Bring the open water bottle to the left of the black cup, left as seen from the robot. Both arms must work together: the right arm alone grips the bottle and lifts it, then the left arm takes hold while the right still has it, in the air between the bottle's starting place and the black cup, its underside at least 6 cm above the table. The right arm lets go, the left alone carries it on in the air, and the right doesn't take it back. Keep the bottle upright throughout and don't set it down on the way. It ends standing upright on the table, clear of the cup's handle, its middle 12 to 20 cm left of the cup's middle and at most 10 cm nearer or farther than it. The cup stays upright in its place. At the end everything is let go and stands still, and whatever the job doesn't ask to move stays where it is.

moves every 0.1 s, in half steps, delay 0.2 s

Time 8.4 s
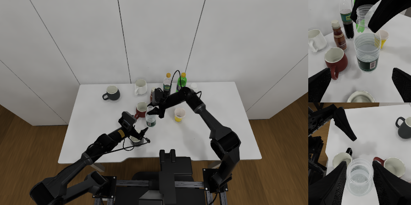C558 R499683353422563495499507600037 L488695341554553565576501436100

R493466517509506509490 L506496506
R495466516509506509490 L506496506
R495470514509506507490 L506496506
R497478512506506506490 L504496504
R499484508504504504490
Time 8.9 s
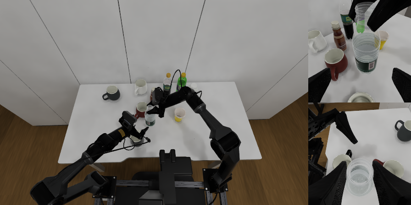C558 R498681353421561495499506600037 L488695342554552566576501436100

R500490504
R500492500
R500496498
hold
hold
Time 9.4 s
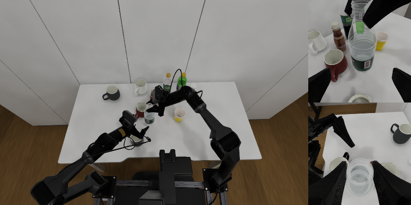C558 R498680355420560498501504600037 L489695342555552566577501436100

hold
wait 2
L513506513
L526510526500502500500
L537512540500502498494
L539508541500502500494
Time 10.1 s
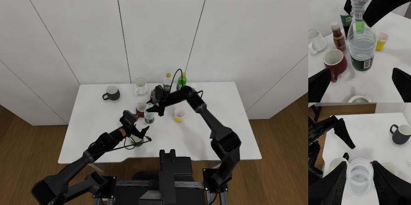C558 R498679355419559499501503600037 L490695344555552566577500436100

L535504538500502498493
L522502525
L517500521502502500488
L513500519502500500489
L513500519502500500494
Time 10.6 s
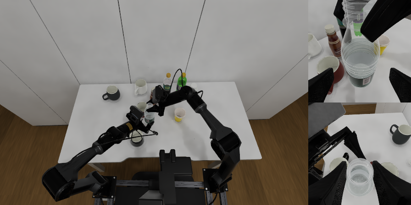C558 R498679355420559499501503600037 L497697350556552564576500434088

L511498517
L511498515
L511498515
L511498513
L509500511
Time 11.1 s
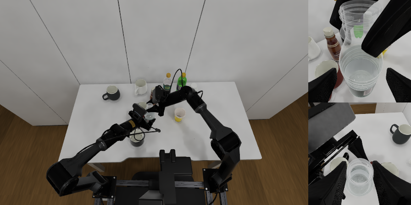C558 R498679355420559499501503600037 L500698354556552564575500434080

L505500508500500500494
L502498504500500500494
L500498502500500502488
L500498500500500500488
L500500498500500500488
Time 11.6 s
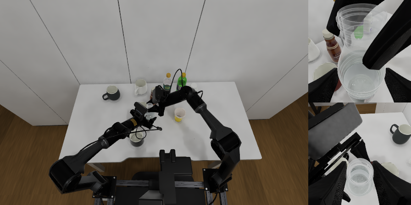C558 R498679355420559499501503600037 L501698356556552564576500435073

L498502498500502502488
L498502498500502502488
L498502498500502502488
L498502498500500502494
L498502498500500502494
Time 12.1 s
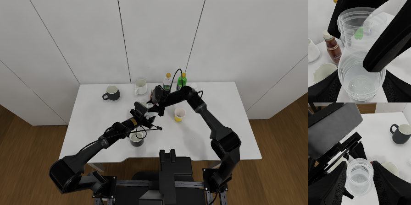C558 R498679355420559499501504600037 L501697356556552564575499434060

L500502498500500500494
L500502498500500500504
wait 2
R500498500500500500529
R500498500500500500529
R500500500500500500525
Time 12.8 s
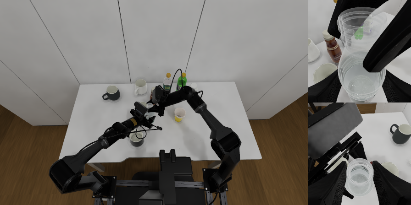C558 R498679355420559499501504600039 L501697356556552564576500434060

R500506502500500500506 L502490504
R500512502 L503480508506500496500
R500512502 L503480508506500496500
R500512500 L503480508506500496500
R514510499 L486482505504496496500
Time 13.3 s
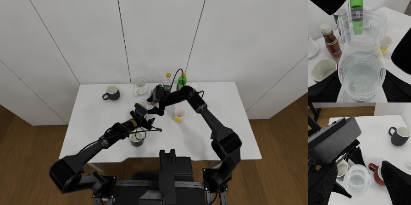C558 R498677355419558500502502600065 L501700355555555563575500434060

R528506500500502498500 L472484500502492496500
R556500500500508498506 L441488494502486498500
R576492499502510500506 L417492486500482498500
R584488498504512500523 L388498479500476500500
R582488498502512500520 L368502475498470502500
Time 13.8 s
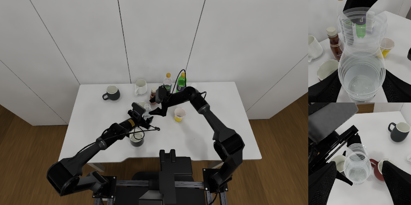C558 R503679355419559501504503600069 L496697355554552566578500437060

R564492498502510500518 L356502472496464502500
R550494495500506500510 L352502470496460502500
R528498494500502500505 L350510470496456502500
R514500493 L350520468496454502500
R506500494 L362548471496454500500
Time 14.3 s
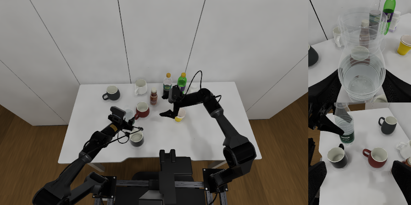C558 R516676356419558510513501599098 L469695351537551578590500457060

R504500494 L376572472496456500500
R504500494 L412592478498466500500
R504500494 L441600484500476500500
R502500496 L467592490502486500500
L480584495502490500500
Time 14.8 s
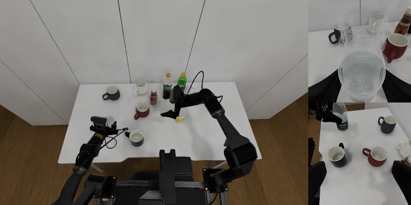C558 R517676355419558510513501599099 L444707346512553584599501486060

L490574499
L494564498
L496550498
L496538498
L496526498
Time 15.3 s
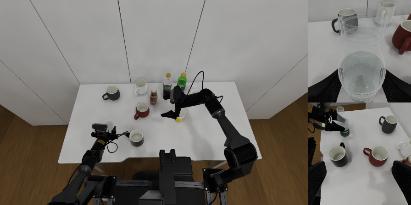C558 R518676355419559509513502599099 L441721345508551586600501491060

L498518496
L498514494
L498514494
L497516492
L497514492
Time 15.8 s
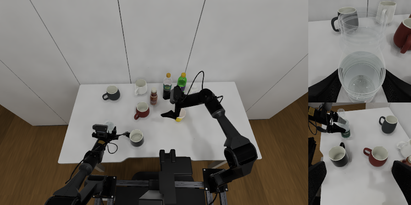C558 R518676355419559509513502599099 L441724346508550586600501491060

L498512494
L498508498
L498504498
hold
hold
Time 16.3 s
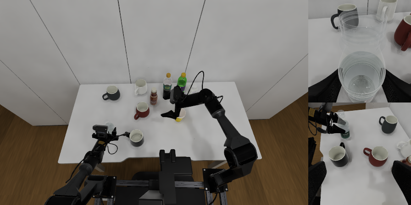C558 R518676355419559509513502599099 L441725345507552585600501491060

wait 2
L500504500
L500508500
L500510500
L500510502
L500510500
L502512500
L502512498
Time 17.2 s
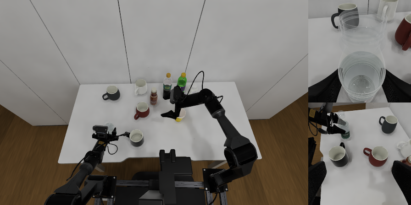C558 R518676355419559509513502599099 L441726345507551586600501491060

L500514496
L500514496
L500514496
L500514494
L500514494
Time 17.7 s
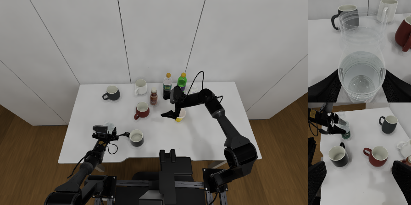C558 R518676355419559509513502599099 L441726346507550587600501491060

L502514494
L500512494
L500500500500500500500
L500500500
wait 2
L500502500500500500526
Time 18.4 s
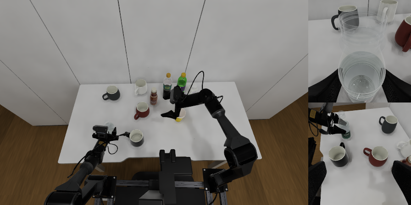C558 R518676355419559509513502599099 L441726346507549587600501491060

L500502500498500500526
L500500500500500500516
hold
hold
hold
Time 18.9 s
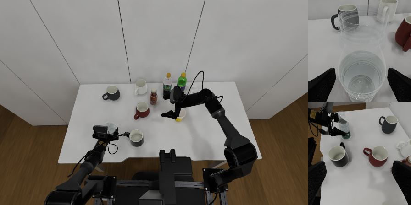C558 R518676355419559509513502599099 L441726346507550587600501491085

hold
L499490482498500500500
L498480466
L496464440494500500500
L495456422492500501500
L492456418490498501500
L495454424492500501500
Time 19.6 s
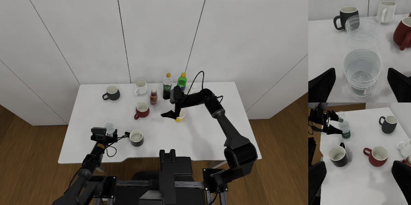C558 R518676355419559509513502599099 L440722340507550586600501492085

L496460442494500498500
L499466456
L500476476
L503484488
L504486498
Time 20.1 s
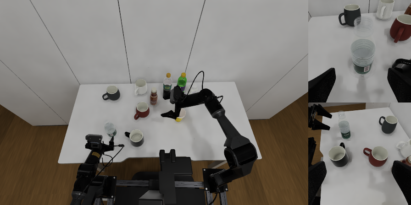C558 R518676355419559509513502599099 L438716327505555584600501493085

L502486500
L502486500
L502486500
L502488502
L500492500
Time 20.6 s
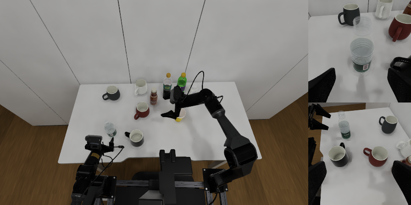C558 R518676355419559509513502599099 L439715326506555583600501492085

L500496500
hold
hold
hold
hold
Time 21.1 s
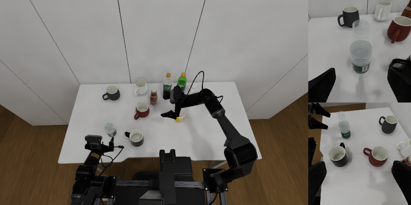C558 R518676355419559509513502599099 L439714326507554584600500492085

hold
hold
hold
hold
hold
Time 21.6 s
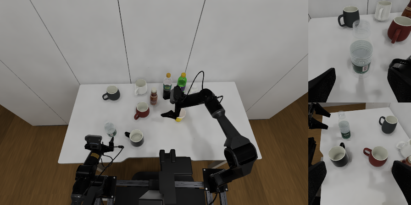C558 R518676355419559509513502599099 L439714326506554584600500492085

hold
hold
hold
hold
hold
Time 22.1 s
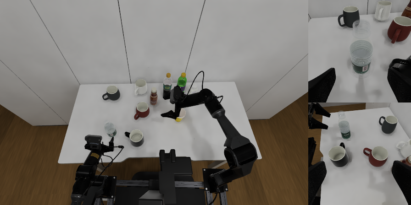C558 R518676355419559509513502599099 L439714326506554584600500492085

done
